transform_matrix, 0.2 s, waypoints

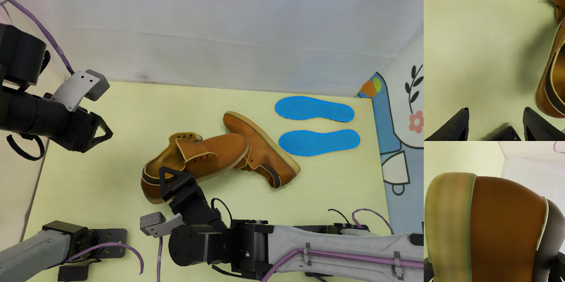R 133 81 180, 69 59 -42, 39 18 90, 72. L 224 212 265, 16 -31 -94, -49 -85 20, 43. Camera 55 -4 728, 29 -1 -96, -1 -100 1
right matrix: -0.607 0.385 0.695 0.133 0.788 0.184 0.587 0.081 0.099 0.904 -0.415 0.180; gripper: 0.072
left matrix: 0.856 -0.493 0.158 0.224 -0.430 -0.847 -0.312 0.212 0.288 0.199 -0.937 0.265; gripper: 0.043

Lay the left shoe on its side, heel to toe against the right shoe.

right matrix: -0.327 0.666 0.671 0.161 0.921 0.066 0.383 0.105 0.211 0.743 -0.635 0.207; gripper: 0.032
left matrix: 0.899 -0.123 0.420 0.263 -0.097 -0.992 -0.082 0.320 0.427 0.033 -0.904 0.305; gripper: 0.090
